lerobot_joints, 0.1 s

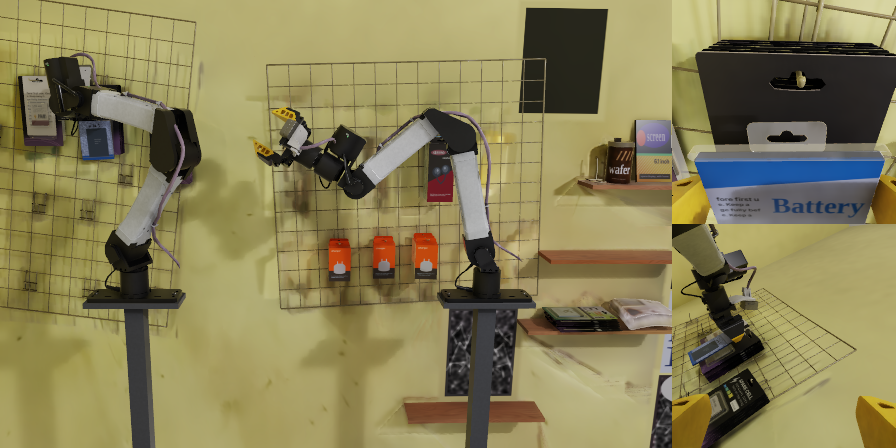R joints 82 103 62 71 2 -70, 76 104 575, 15 85 50, 28 -53 81, 74. L joints 64 55 67 -22 63 6, 241 553 613, 100 1 -8, 1 -100 4, 80. Camera -1370 -4 667, 98 -4 -21, -3 -100 1
{"right_j1.pos": 82.1, "right_j2.pos": 102.7, "right_j3.pos": 61.9, "right_j4.pos": 70.9, "right_j5.pos": 1.8, "right_j6.pos": -70.3, "right_grip.pos": 79, "left_j1.pos": 63.8, "left_j2.pos": 55.0, "left_j3.pos": 67.1, "left_j4.pos": -21.8, "left_j5.pos": 63.3, "left_j6.pos": 6.1, "left_grip.pos": 85}

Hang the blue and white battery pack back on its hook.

{"right_j1.pos": 82.1, "right_j2.pos": 102.7, "right_j3.pos": 61.9, "right_j4.pos": 70.9, "right_j5.pos": 1.8, "right_j6.pos": -70.3, "right_grip.pos": 80, "left_j1.pos": 61.2, "left_j2.pos": 55.7, "left_j3.pos": 69.6, "left_j4.pos": -20.4, "left_j5.pos": 60.8, "left_j6.pos": 4.7, "left_grip.pos": 72}
